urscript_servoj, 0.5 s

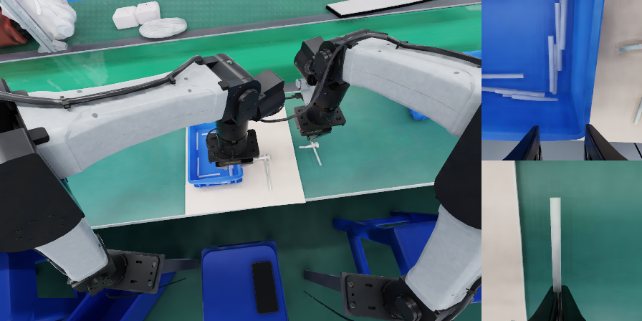R joints 26 120 96 -67 0 12, 355 -137 60, -3 -1 -100, 25 -97 0, 3. L joints -45 114 93 -73 0 -58, 251 53 86, -5 5 -100, 21 -98 -7, 32. Camera 49 -4 556, 41 8 -91, 9 -100 -5
servoj([0.4573, 2.0989, 1.6775, -1.1774, -0.0010, 0.2026]) # right
rq_move(246) # right
servoj([-0.7933, 1.9896, 1.6184, -1.2761, 0.0012, -1.0079]) # left
rq_move(173) # left

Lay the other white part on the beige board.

servoj([0.5734, 2.3155, 2.0286, -1.2979, -0.0042, 0.2178]) # right
rq_move(255) # right
servoj([-0.6609, 1.7132, 1.3771, -1.2602, 0.0023, -0.8510]) # left
rq_move(171) # left
